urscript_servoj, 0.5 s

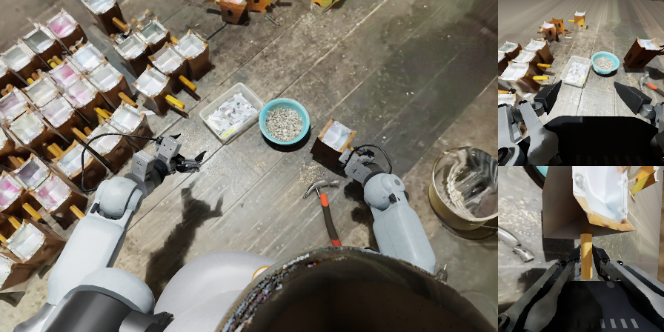R joints -39 68 -7 64 -32 -16 -23, 606 -158 130, 64 21 -74, 76 -27 59, 20. L joints 90 -60 -42 -107 -23 21 18, 420 327 285, 79 -22 -57, -27 -96 0, 92. Camera 106 56 1236, 30 9 -95, 30 -96 0
servoj([-0.6777, 1.1876, -0.1287, 1.1218, -0.5614, -0.2803, -0.4026]) # right
rq_move(200) # right
servoj([1.5790, -1.0456, -0.7388, -1.8734, -0.3980, 0.3710, 0.3151]) # left
rq_move(0) # left

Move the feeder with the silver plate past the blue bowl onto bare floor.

servoj([-0.5314, 1.3420, -0.0455, 0.8434, -0.5375, -0.3871, -0.2979]) # right
rq_move(255) # right
